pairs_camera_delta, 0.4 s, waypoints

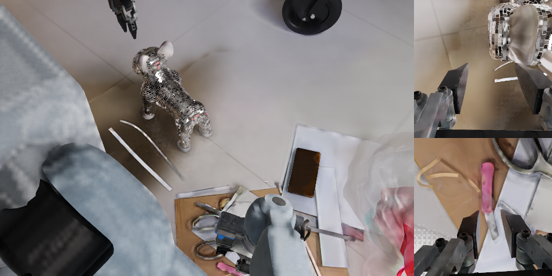R 83 312 1059, -11 53 84, 30 -79 53, 24. L -223 -304 1245, 11 67 74, 63 53 -57, 49. Camera 1108, 0 -56 -83

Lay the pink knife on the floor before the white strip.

R: position x=-5 y=+16 z=+23 rotation rx=+3.2 ry=-8.0 rz=+6.6 grip=+1 | L: position x=+0 y=+0 z=+0 rotation rx=+0.0 ry=+0.1 rz=+0.0 grip=+1
